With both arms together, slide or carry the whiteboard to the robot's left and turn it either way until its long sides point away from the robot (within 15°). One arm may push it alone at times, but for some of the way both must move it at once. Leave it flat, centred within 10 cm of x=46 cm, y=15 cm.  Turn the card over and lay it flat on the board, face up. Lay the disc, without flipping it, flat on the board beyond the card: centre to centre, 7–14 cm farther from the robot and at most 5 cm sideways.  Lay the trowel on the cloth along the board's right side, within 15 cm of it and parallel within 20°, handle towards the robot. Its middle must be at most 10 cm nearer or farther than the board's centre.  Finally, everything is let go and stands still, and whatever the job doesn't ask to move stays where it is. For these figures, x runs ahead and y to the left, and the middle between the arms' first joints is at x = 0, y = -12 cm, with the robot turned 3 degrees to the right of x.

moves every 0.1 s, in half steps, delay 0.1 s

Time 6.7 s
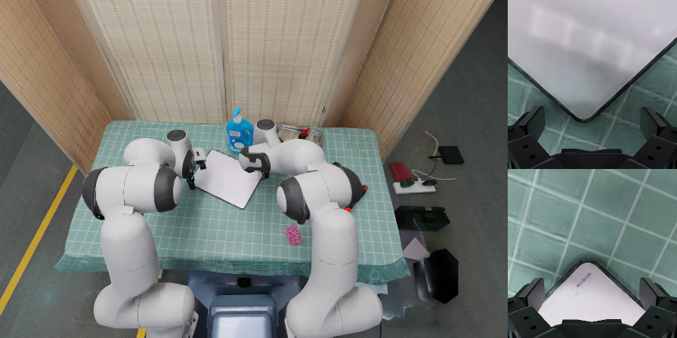C558 R512794429499600499531499405085e542665336 L431794413500600497531497405085e430653329

R500514510 L496506514
R500516508 L496506514
R500516508 L496506512
R500514506 L498506510
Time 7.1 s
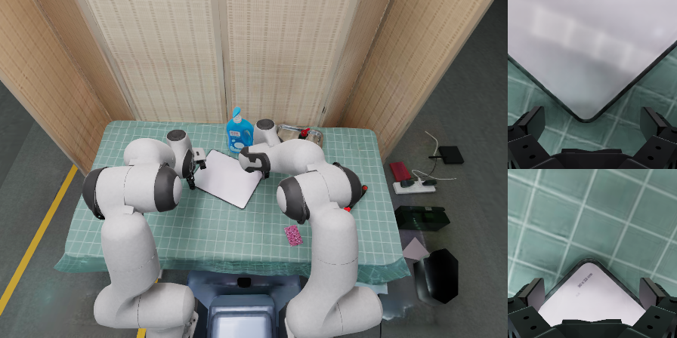C558 R512794430499600499532500405085e542665336 L431794414500600498531498405085e430653330

R500512506 L498506510
R500510506 L498506508
R500508506 L498504506
R500508506 L498502504
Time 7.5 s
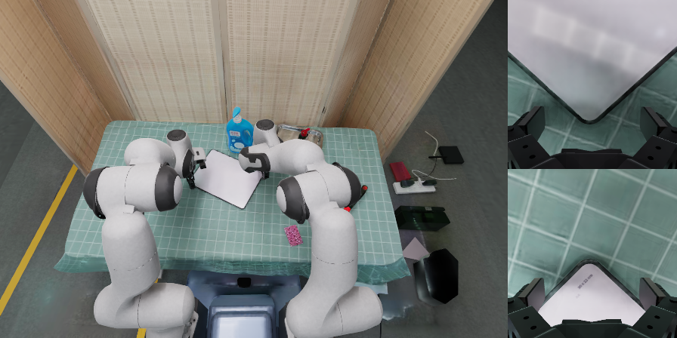C558 R512794430499600499532499405085e542666337 L431794415500600498532498405085e430653330

R500508506
R500508504
R500506504
R502504502
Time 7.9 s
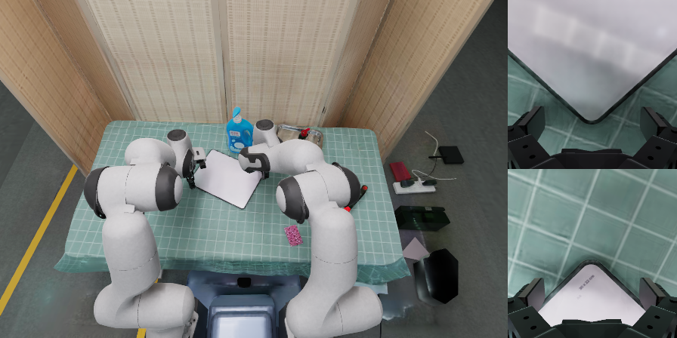C558 R511795430499600499532499405085e542666337 L430794415499600498532499405085e430654330

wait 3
R502506502 L500508498
R502514504 L500514498
R502522502 L500522498
R502524502 L498524498
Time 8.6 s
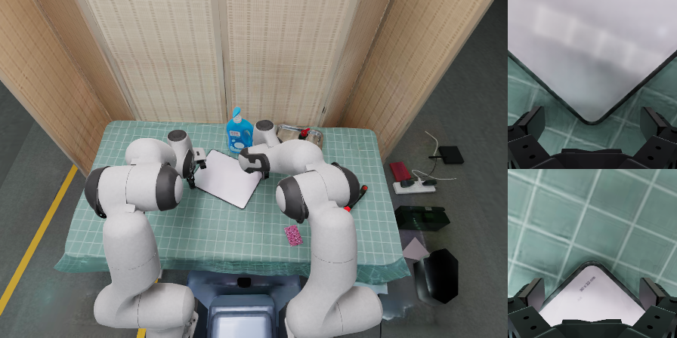C558 R511796430499600499532500405085e542667338 L430796415499600498532499405085e431654331

R502524504 L498524500
R502518504 L498518500
R500516504 L500516502
R500516504 L500516502
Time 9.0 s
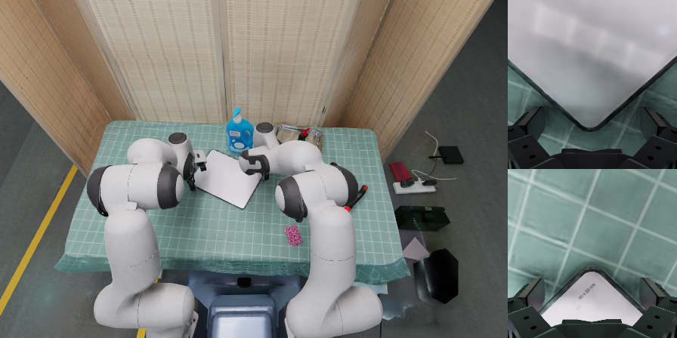C558 R512800430499600499532499405085e542669339 L430799415499600498532499405085e430656333

R500512502 L500512502
R500512502 L500510502
R502512502 L500512502
R502510502 L500512502
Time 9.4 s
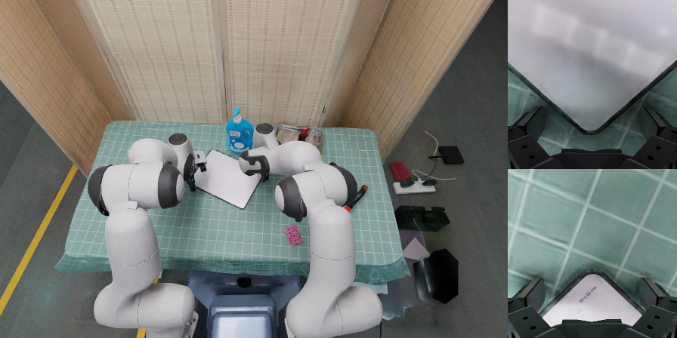C558 R512801431499600499533500405085e542670339 L430800415499600498532499405085e431656333

R502510502 L500512502
R502510502 L500512502
R502510500 L500512502
R502510502 L500512502
R502510500 L500512502
R502510500 L500512502
R502510502 L500512502
R502510502 L500512502
R502510500 L500512502
R502510500 L500512502
R502510500 L500512502
R502510502 L500512502
R502510500 L500512502
R502510500 L500512502
R500504500 L502504502
R500498500 L502498502
R496498498 L508498504
R490498498 L512498506
R486498496 L518498506
R480498496 L522500506
R474498494 L522500504
R470498492 L520500502
R470498492 L518500502
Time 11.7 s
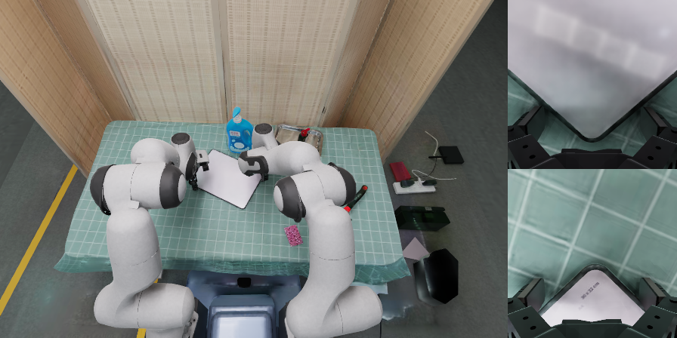C558 R511801431500600500534500406085e541670339 L433800416499600499532500405085e432657333

R470498492 L520500500
R470498492 L520500500
R470498492 L520500500
R470498492 L520500500
R470498492 L520500500
R470498492 L520500498
R470498492 L520500498
R470498492 L520500498
R470498492 L520500498
R470498492 L520500498
R470498492 L520500498
R470498492 L520500498
R470498492 L520500498
R470498492 L520500498
R462494490 L528496500
R454490488 L536492502
R452480488 L538482502
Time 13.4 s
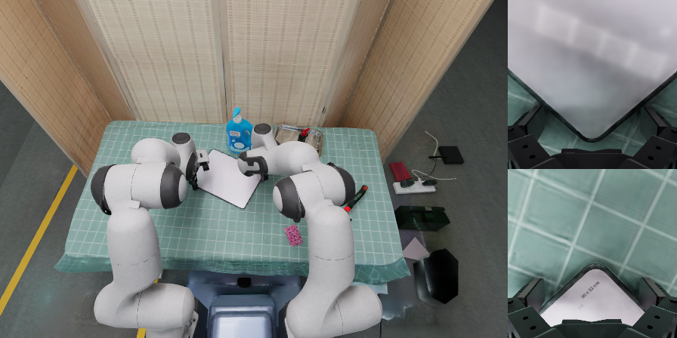C558 R511801431501600500534500406085e540670339 L433800417498600499532500405085e432657334

R450468488 L540470502
R450460486 L538462500
R452450486498504504500 L538454498
R454454482498506504500 L534458494
